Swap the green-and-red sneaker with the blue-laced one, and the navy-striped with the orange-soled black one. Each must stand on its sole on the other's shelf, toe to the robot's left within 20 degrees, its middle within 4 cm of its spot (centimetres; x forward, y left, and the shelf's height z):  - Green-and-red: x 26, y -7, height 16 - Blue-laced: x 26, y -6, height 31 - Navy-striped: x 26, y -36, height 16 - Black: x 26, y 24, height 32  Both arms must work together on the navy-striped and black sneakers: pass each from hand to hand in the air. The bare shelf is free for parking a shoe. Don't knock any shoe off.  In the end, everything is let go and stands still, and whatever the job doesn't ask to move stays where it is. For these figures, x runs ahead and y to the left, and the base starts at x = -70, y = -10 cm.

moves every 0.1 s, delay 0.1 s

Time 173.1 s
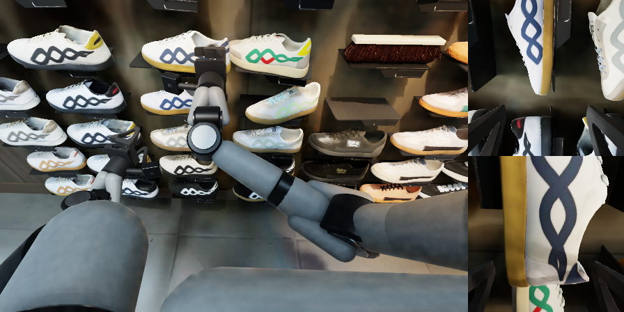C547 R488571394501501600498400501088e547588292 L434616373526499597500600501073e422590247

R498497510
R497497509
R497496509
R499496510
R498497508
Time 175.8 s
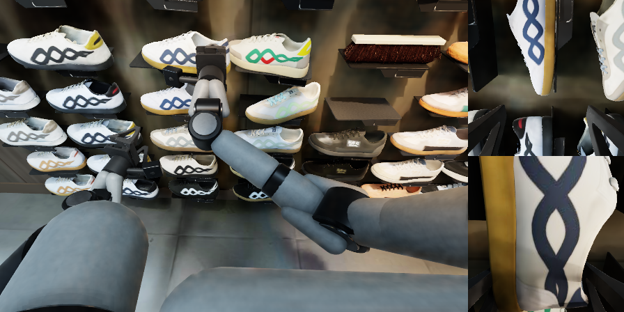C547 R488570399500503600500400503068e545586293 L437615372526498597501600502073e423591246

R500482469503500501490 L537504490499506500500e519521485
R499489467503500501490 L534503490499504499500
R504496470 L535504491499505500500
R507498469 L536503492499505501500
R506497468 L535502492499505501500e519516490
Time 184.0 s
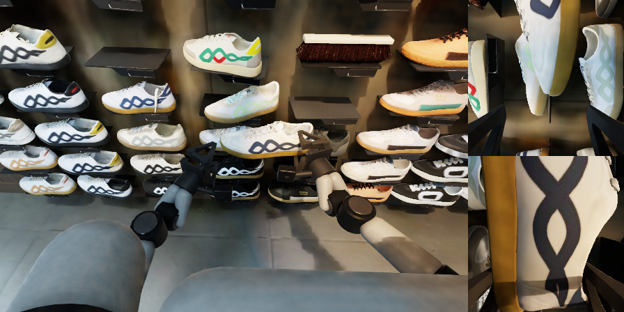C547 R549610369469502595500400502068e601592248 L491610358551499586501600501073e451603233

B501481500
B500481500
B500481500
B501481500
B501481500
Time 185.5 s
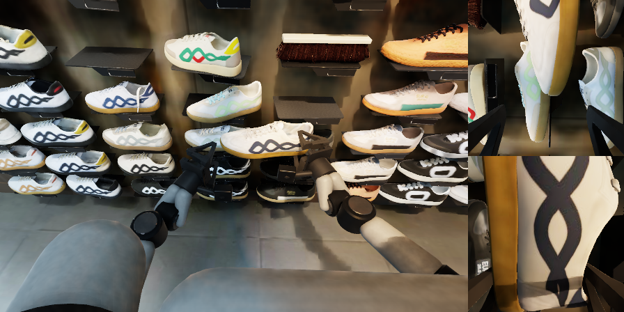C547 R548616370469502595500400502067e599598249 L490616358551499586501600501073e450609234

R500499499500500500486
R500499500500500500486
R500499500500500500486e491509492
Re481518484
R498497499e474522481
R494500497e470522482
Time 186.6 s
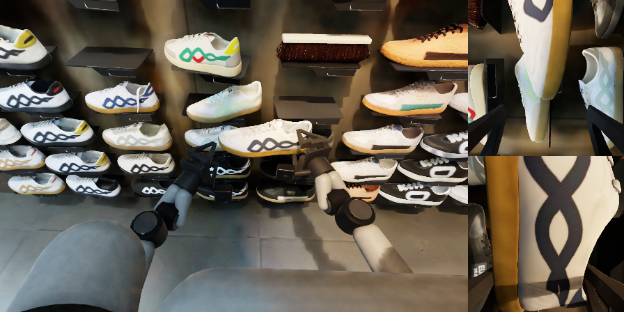C547 R547614370468501595500400501067e583609241 L490616358551499586501600501073e450609234

R504502499
R503502499
R503503499
R503503499
R502501499
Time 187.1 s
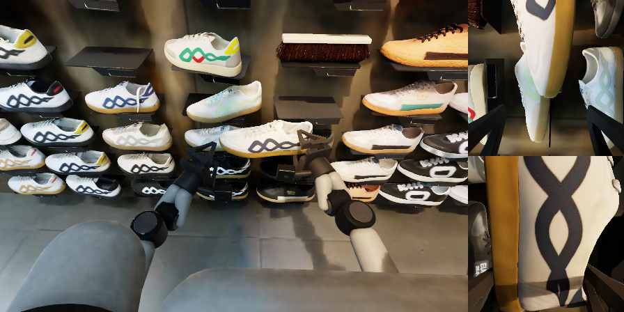C547 R548615370469501595500400501067e574612239 L490616358551499586501600501073e450609234

hold
hold
hold
hold
hold
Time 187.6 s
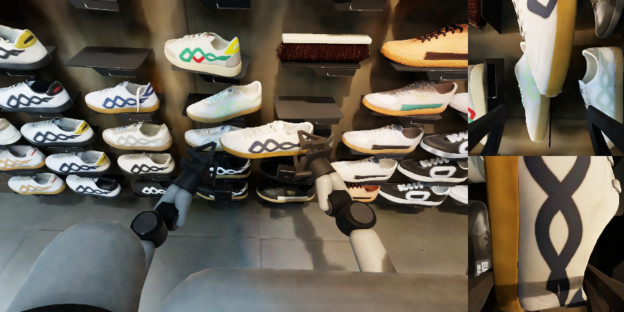C547 R548615370469502595500400502067e572613238 L490616358551499586501600501073e450609234

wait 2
L507500509500498502500
L514500517499496503500
L518498523500497502500
L511498523
L507500521
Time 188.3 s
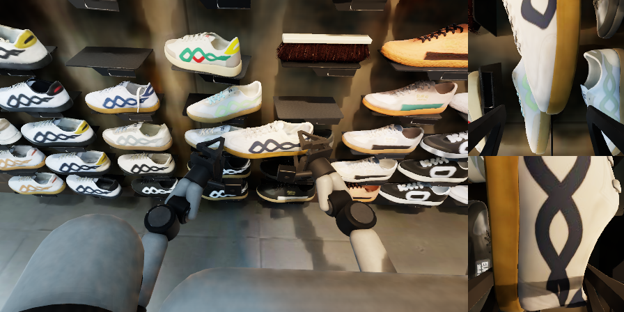C547 R548615370469502595500400502067e572613238 L496616364548500588498600501073e453610238

L505499513
L506500510
L505502510
L506502510
L504500509
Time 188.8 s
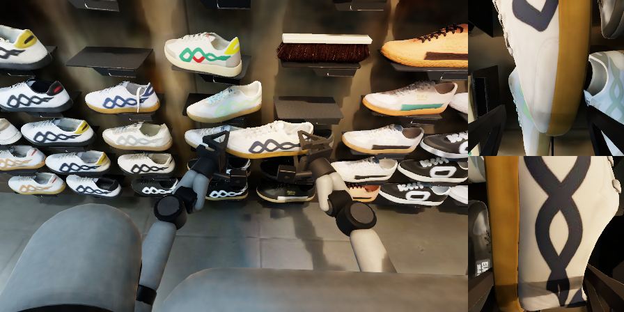C547 R548615370469502595500400502067e572613238 L498616370548500588498600501073e455611244

L504500508
L504502508
L504501508
L504500505
L502501503
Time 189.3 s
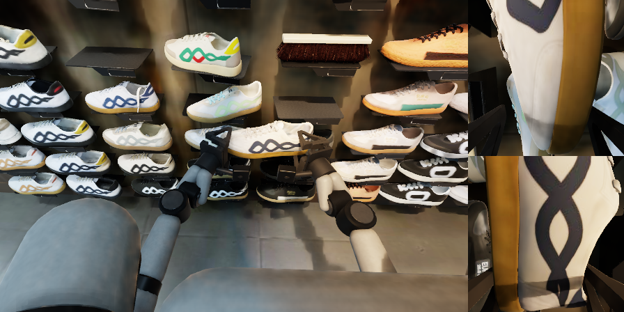C547 R548615370469502595500400502067e572613238 L500615373548500588498600501073e456611248

L501502501
L501502501
hold
hold
hold
hold
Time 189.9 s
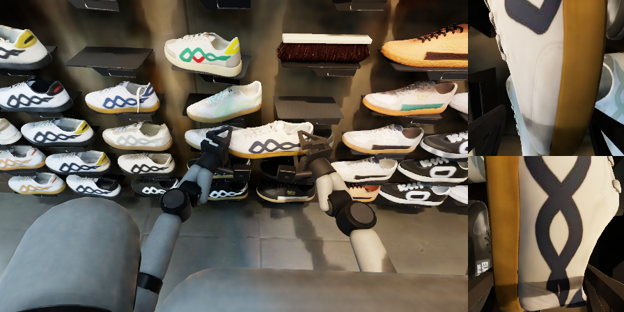C547 R548615370469502595500400502067e572613238 L500616374548500588498600501073e457611248

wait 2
L500500500500500500460
L500499500500500500460
L500499500500500500460
L500499500500500499476
L500499500500500499480
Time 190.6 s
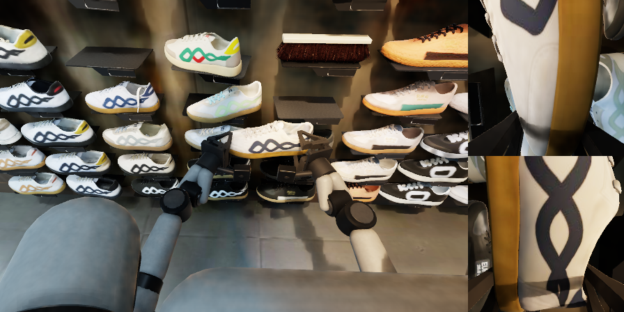C547 R548615370469502595500400502067e572613238 L501616374548501588498600501038e457611248

L500499500500500500480
L500499500500500500480
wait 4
R500500500500500500524
R500500500500500500524
R500500501500500500517
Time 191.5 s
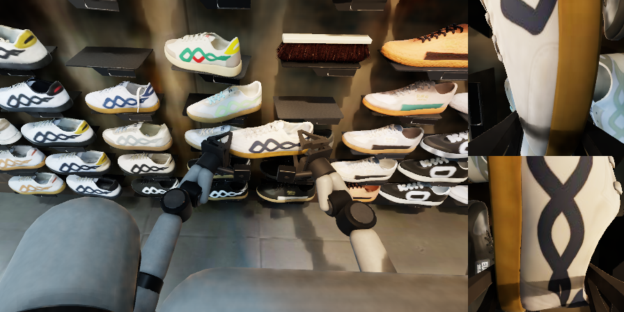C547 R548615370469502595499400501079e572613238 L501617374548501588497600500038e457611248

L499497499
L499496500
L500495500
L501496500
R500502500 L501496500
R500503499 L500497500
R503503495 L500497500
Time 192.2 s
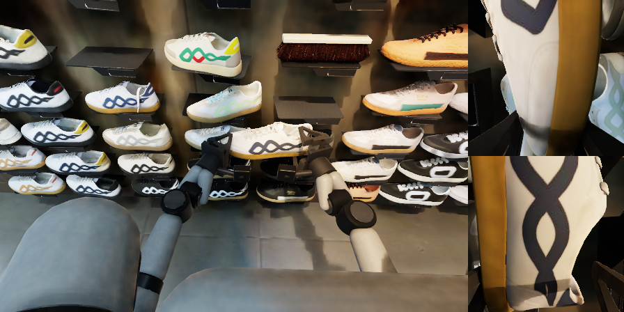C547 R548615370469501595499400501088e573613238 L501617374548502588497600499038e457611248

R505503491 L500497500
R514503480 L500498500
R518503470
R513504476
R517504482499501500500 L510496504500499499490
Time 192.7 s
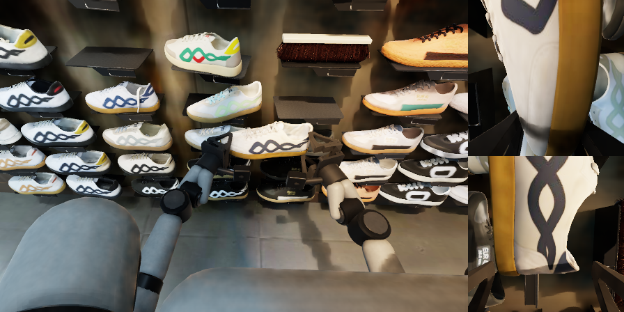C547 R554615363470500595499400500088e574612232 L501617374548502588497600500038e457611248

R527500485500503500500 L520493507
R525498488500503499500 L520494507500499499490
R514502500499502500500 L522493510500498499490
R511501510499503501500 L526494513499496499490
R514500516499504500500 L534492513499497498490
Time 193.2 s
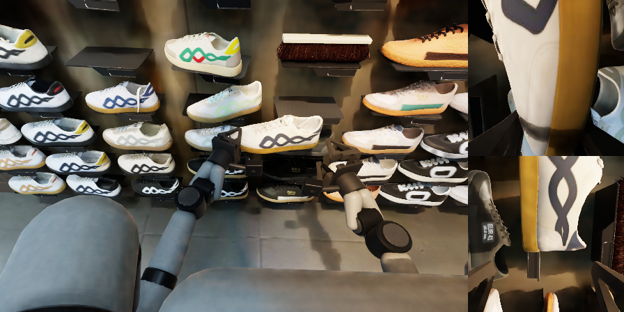C547 R563615359474500597500400500088e576611226 L509614376545500589500600500038e462612251

R511500510499503500500 L533489514500497498490
R506501504 L528491514499497499490
R502503500 L526493512499498499490
R501504500 L521494510
R501504500 L512497507
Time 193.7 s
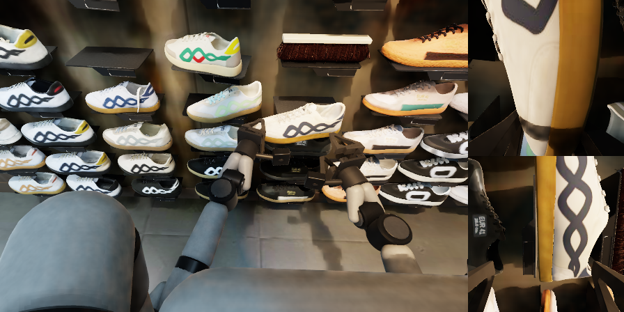C547 R566613362476499597499400499088e577612230 L524610381542498591503600500038e472612256

R501504500 L510497505499499500490
R501503500 L511499505
L513499505499499500490
L510498504
L508498504
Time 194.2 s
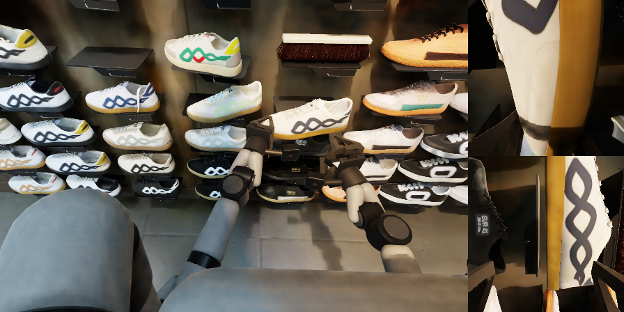C547 R566614363477500597499400500088e576612230 L529608382540498591504600500038e476612258

L509498504
L510499504499499500490
L509498504
L507499503
L504500502
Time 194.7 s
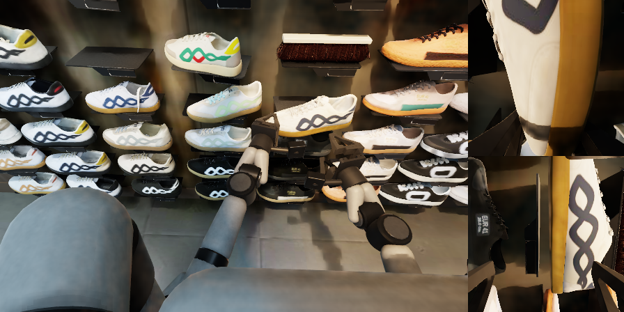C547 R566614363477500597499400500088e576612230 L532607384539498592505600500037e479612259

L502501501
L502501501
L502501501
L502501501
hold
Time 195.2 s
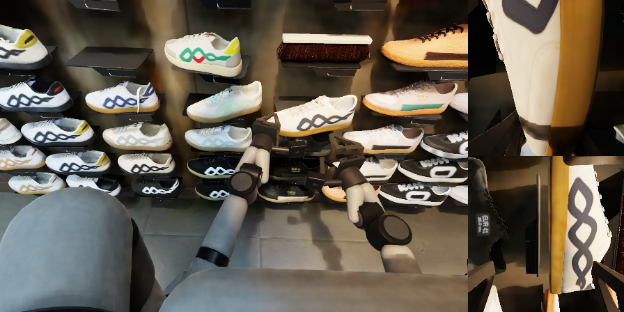C547 R566614362477501597500400500088e576612230 L533607384539498592505600500037e479611260

hold
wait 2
L500497510
L501494521499500499490
L500492532
L498492538
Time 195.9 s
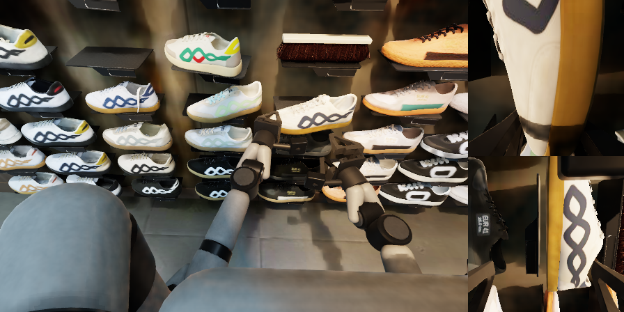C547 R566614362477501597500400500088e576612230 L534608389539500592504600498037e480610264

L499493524
L500492523
L500495527
L498495524
L498492520
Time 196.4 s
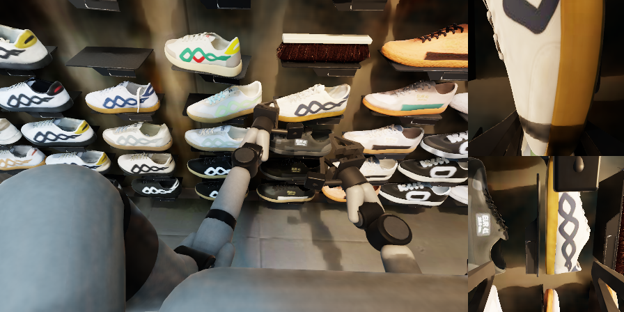C547 R566614362477501597500400500088e576612230 L534608403539501592503600497037e484604277

L501494518
L499497518
L497495513
L500497508501500500490
L501501505
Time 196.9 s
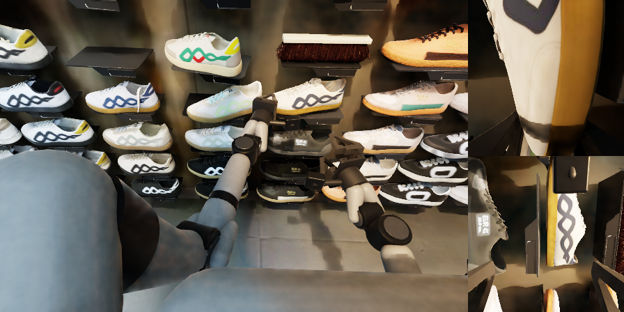C547 R566614362477501597500400500088e576612230 L534608410539501592504600498037e486598285

L498505503
L497505502
L498504501501500500490
L499503501
L498502501501500501490
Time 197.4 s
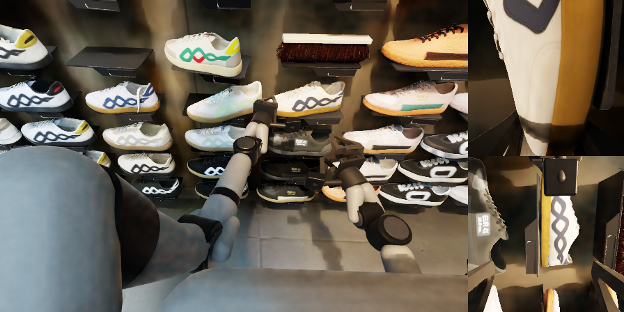C547 R566614362477501597500400500088e576612230 L535611411539501592503600497037e487596287

L498500501
L497500500
L498500500
L498500500
L498500500
L498500500
L498500500
hold
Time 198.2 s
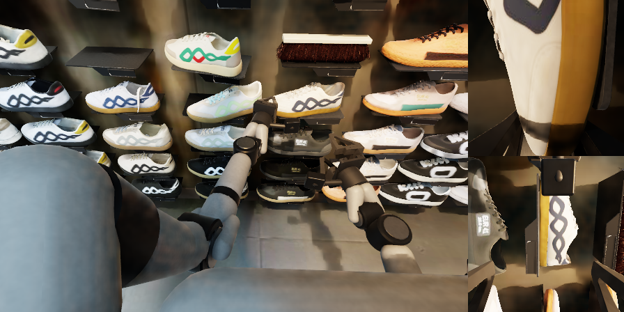C547 R566614362477501597500400500088e576612230 L535611411539501592502600498037e487596288

hold
hold
R504486504500501499500 L499500500500500500537
R507474507500502498500 L499500500500500500537
R510460509502502497500 L500502500500500500530
R510456511503501496500 L500504500499500500510
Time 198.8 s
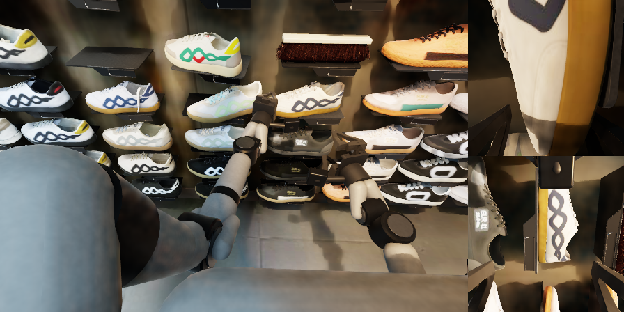C547 R568611364479503598498400503088e577612230 L534610412539500592503600499067e487596288

R511458511502501496500 L500504500
R506472507501501497500 L500505499
R505472506501500497500 L499505496
R507469508500501497500 L498505494
R510459510501501496500 L497504492
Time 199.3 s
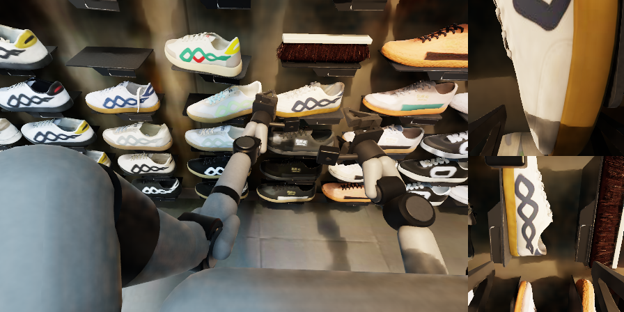C547 R573597368481504598495400503088e579611234 L534610411538498592504600500072e487596287

R504466507503500497500 L499507493
R506470507502500496500 L497506486
R507469508500501496500 L494505479
R510458510501502496500 L491507475
R504465506503500497500 L493512482
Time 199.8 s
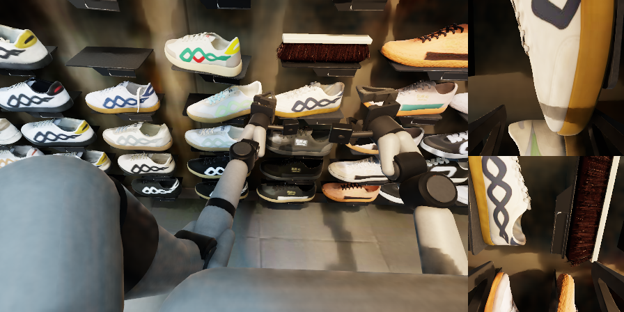C547 R578582372484506599490401504088e583610241 L532608406539497592503600501072e484601281

R505470506502500497500 L490510482e495512479
R507470507500501496500e504495517 L486505479e492513475
R509459510501501495500e505493523 L482504475
R504467506503500497500 L486512482
R503469505502500497500 L483511485
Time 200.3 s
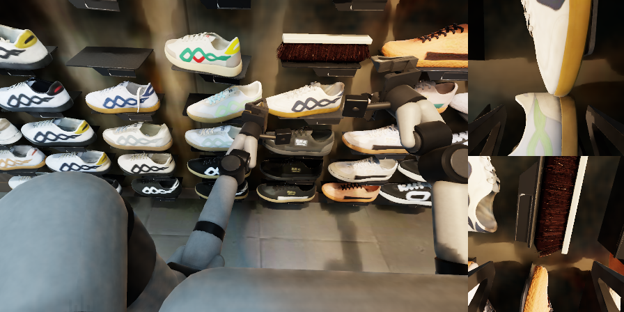C547 R582568376486506599485401503088e586607249 L525609397538498592503600501072e479608270

R506469507500501497500 L475507485
R510458509501501496500 L468504483
R506468506502501497500 L479510487
R507473507501501497500 L482511487498501501500
R508471509500501496500 L476506486
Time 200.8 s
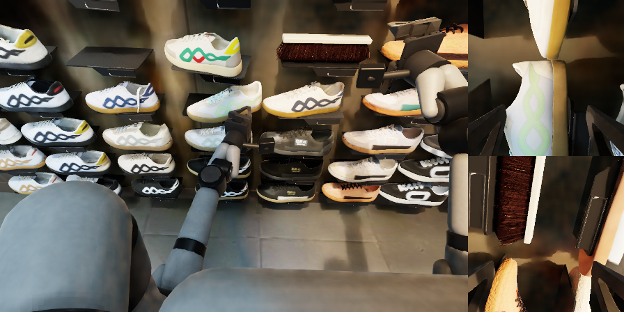C547 R585554379488505599482402503088e589603258 L514611391539498592503600500072e473611263

R510460510501501495500 L467504485
R506468505502501496500 L479507488
R506472506501501497500e504488517 L482508487
R508471508500501497500e505484520 L477505485499502501500
R511460510501502496500 L468505484
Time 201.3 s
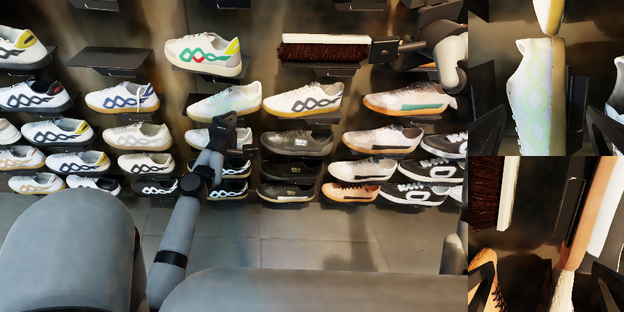C547 R590542383490507599478403505088e593597266 L502611386539498592503600501072e467612257

R504468505502501496500 L480507489
R503475504501500496500 L482506487
R506478505500501497500 L475504485
R508473507500501497500 L466504483
R503478502501500497500 L470506482
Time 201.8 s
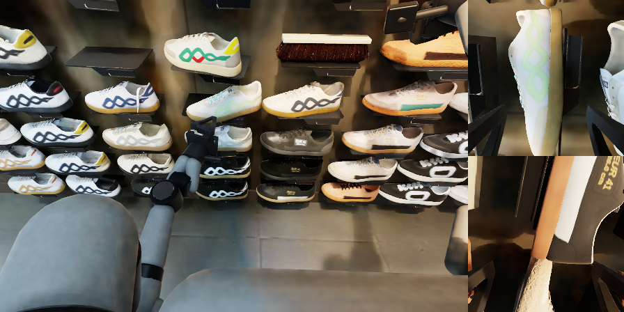C547 R593529387492507599475403505088e596590273 L487613380539499592502600501072e460611251

R501489500 L475504483
R500498499 L477504486e483494489
L482503489500501501500e485495491
L490502493
L492502494
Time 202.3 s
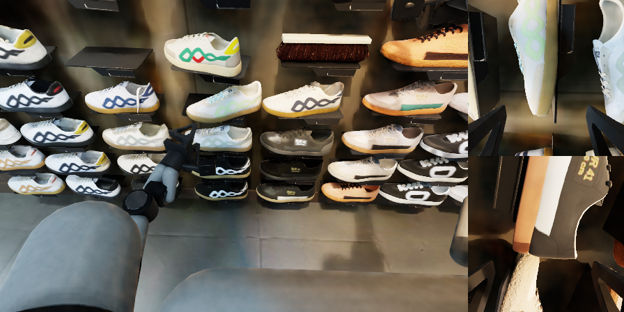C547 R594525387493506600473404504088e598587275 L475614375539499592501600501072e453610246

L493503493
L490502493
L492501495
Re495501502 L494501495
Re495502502 L495501495
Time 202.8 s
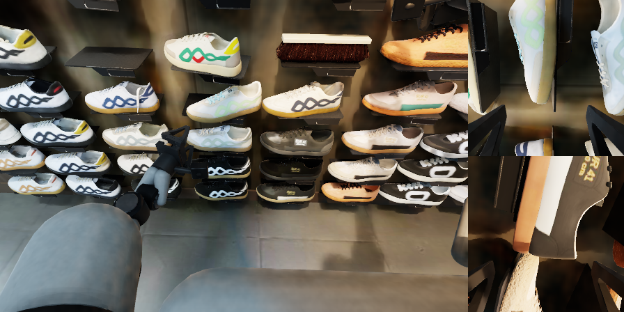C547 R594525387492507599472404504088e598587275 L471614373540499592501600501072e451609244

L494502495
L495502495
L497501497
L499502498
L500502498
